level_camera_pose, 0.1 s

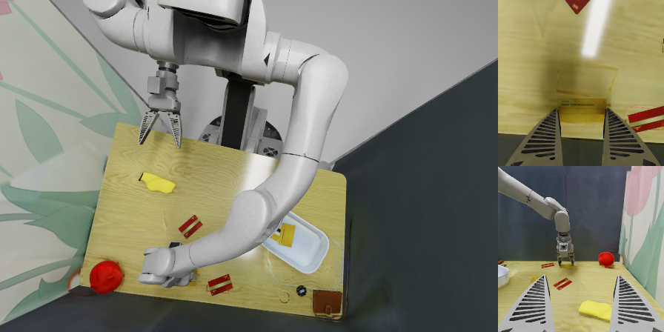R -303 777 231, -11 21 -97, -99 0 11, 119. L -248 977 -246, -1 94 -34, 100 0 -2, 80. Base. Camera 993, 0 98 19, 100 0 0
R424694308489521403401500511119 L438744188499594466600500498080 B500500500

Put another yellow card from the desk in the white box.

L438743189499594466600500498078
